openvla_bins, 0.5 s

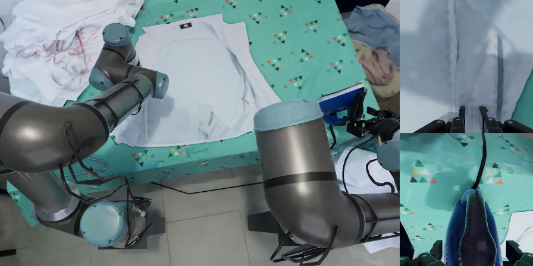R 520 -64 933, -27 -45 85, -93 34 -12, 88. L -242 -186 1096, -1 31 95, -100 2 -1, 21. Camera 1013, 0 -32 -95

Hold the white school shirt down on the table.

125 125 135 128 128 128 255 128 129 131 128 128 128 64
